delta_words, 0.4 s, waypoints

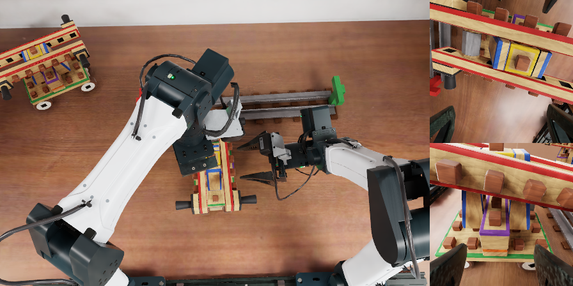R 63 780 245, -96 25 -7, -7 -2 100, 67. L -52 666 243, -2 100 4, 30 4 -95, 91. Camera 898, -1 94 35, 100 1 0

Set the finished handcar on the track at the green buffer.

R left 21 down 6 near 7 tipnear 1 open 1 L right 0 tipaway 0 open 1
